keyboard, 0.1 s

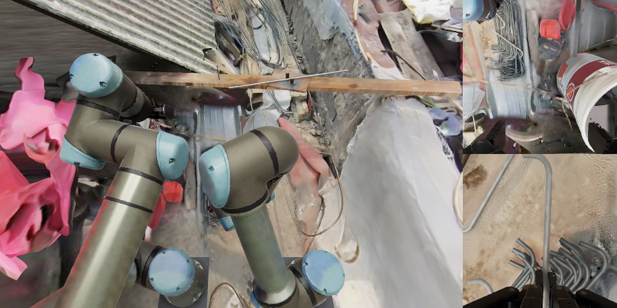R -57 1081 460, 5 98 19, -75 16 -64, 7. L -242 535 499, -2 87 49, -100 -2 -1, 88. Camera 1050, -1 82 57, 100 1 0

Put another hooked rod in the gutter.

R> d26 r4 s7 i1 e7 l1 x7
